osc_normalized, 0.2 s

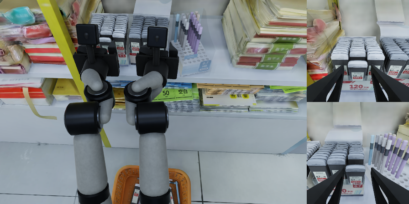R 718 -25 694, 99 -8 -8, -8 -100 1, 47. L 715 128 695, 99 0 -10, 0 -100 1, 47. Base. Camera 275 -25 1078, 56 2 -83, 5 -100 0

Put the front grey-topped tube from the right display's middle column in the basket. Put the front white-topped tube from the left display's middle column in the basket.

[0.001, 0.004, 0.000, 0.000, 0.000, 0.006, -0.07, -0.003, 0.001, 0.000, 0.000, 0.000, 0.000, -0.07, 0.000, 0.000, 0.000]
